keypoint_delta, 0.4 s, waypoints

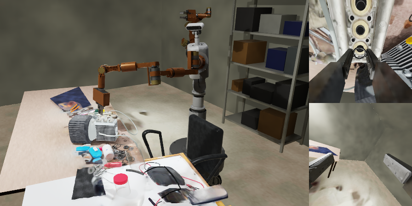R 269 109 2910, -100 -3 4, 5 -46 89, 84. L -357 676 1671, -8 99 -6, 59 0 -81, 19. Base. Head 56 32. Camera 798, 0 34 94, 100 0 0

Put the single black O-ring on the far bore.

L498517497496500504502500497 B500500500 E499500
